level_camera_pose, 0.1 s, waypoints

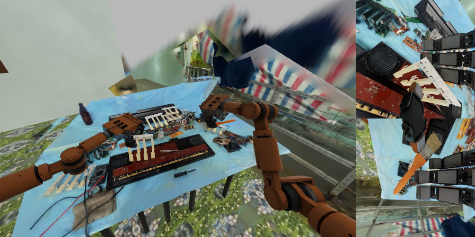R 227 406 623, 49 85 -19, -48 8 -87, 13, tips -137 -56 127, -142 -98 115, -84 -96 111, -64 -122 100. L -266 490 555, -12 99 -6, -29 2 96, 29, tips -135 65 123, -127 99 123, -100 123 122, -77 148 111. Base. Camera 609, 0 50 86, 100 1 0
R557602406549585481452508413013t500500500i500500500m500500500r500500500 L434623389488599494471502596029t500500500i500500500m500500500r500500500 B500500500

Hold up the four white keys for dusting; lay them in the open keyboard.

R557602406549585480452508413011i499499501m501501499r501501499 L433623389488599494471502596029i499501500
